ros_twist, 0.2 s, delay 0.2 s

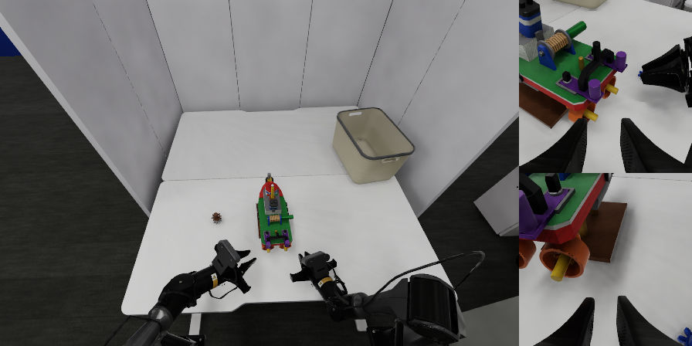R 260 -77 96, 82 29 -49, 29 -95 -8, 18. L 226 112 200, 52 -72 -46, -82 -58 -1, 26. Camera -45 70 929, 65 0 -76, -3 -100 -3

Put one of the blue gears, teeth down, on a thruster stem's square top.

right_twist: {linear: {x: 0.049, y: -0.035, z: 0.009}, angular: {x: 0.10, y: 0.25, z: 0.30}}
right_gripper: {position: 0.018}
left_twist: {linear: {x: 0.000, y: 0.000, z: 0.000}, angular: {x: 0.00, y: 0.00, z: 0.00}}
left_gripper: {position: 0.026}
